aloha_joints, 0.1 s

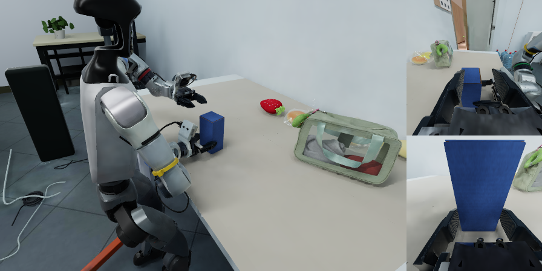R joints -32 -27 81 -6 29 -15 -66, 279 8 43, 97 25 -5, 25 -97 1, 67. L joints -68 79 -99 -11 -80 -43 -33, 266 54 165, 23 -97 -2, -97 -23 1, 50. Camera -60 -638 483, 38 77 -50, 90 -45 0
[-1.181, 1.387, -1.726, -0.199, -1.392, -0.747, -0.583, 0.60, -0.552, -0.466, 1.422, -0.105, 0.502, -0.256, -1.160, 0.81]

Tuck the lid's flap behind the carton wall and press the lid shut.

[-1.164, 1.418, -1.728, -0.191, -1.417, -0.766, -0.624, 0.60, -0.552, -0.466, 1.422, -0.105, 0.502, -0.256, -1.160, 0.72]
